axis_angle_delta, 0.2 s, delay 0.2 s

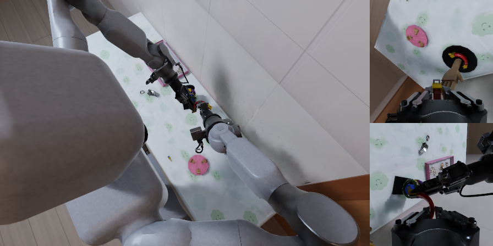R 403 148 287, 27 75 -60, 6 61 79, 9. L 380 153 241, 18 -75 -63, 70 55 -45, 18. Camera 107 -174 1105, 21 31 -93, 83 -56 0

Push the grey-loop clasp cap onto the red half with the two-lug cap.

right gripper: 0.0
left position: 0.0 0.2 0.4; rotation: -0.58 0.35 -0.74 0.2; gripper: 0.0
